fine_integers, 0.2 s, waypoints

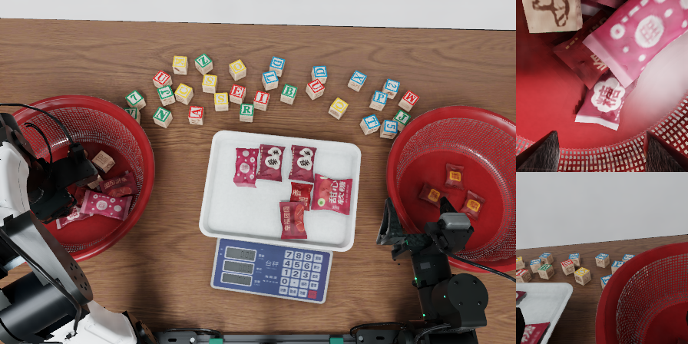R 240 -237 186, 100 6 -7, 5 -100 -9, 100. L 273 423 80, 0 1 -100, -77 -64 -1, 53. Camera 27 70 913, 35 -4 -94, -1 -100 4
24025,-23719,18592,-22326,336,-20704,10030,27254,42284,7952,-28309,13355,167,5288

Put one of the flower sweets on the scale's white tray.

24025,-23719,18608,-22301,359,-20712,10040,25828,42814,3896,-26081,17540,123,5476
